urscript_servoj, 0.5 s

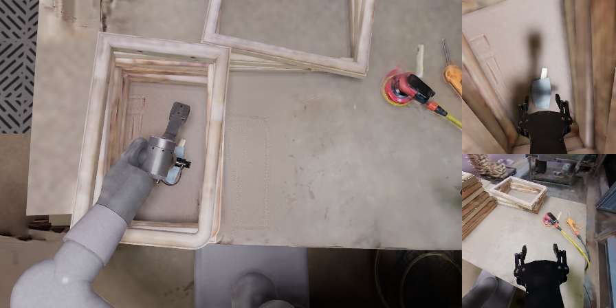R joints -27 42 59 -118 17 57 67, 359 -440 303, 76 29 -58, 36 -93 0, 71. L joints -83 49 110 -81 -118 55 26, 456 289 53, 9 -3 -100, -27 -96 0, 71. Camera 340 198 1164, 12 -7 -99, -2 -100 7
servoj([-0.4771, 0.7313, 1.0248, -2.0657, 0.3049, 0.9922, 1.1638]) # right
rq_move(0) # right
servoj([-1.4475, 0.8526, 1.9170, -1.4056, -2.0679, 0.9642, 0.4500]) # left
rq_move(0) # left

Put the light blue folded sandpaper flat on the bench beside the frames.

servoj([-1.4310, 0.8473, 1.9213, -1.3961, -2.0482, 0.9497, 0.4330]) # left
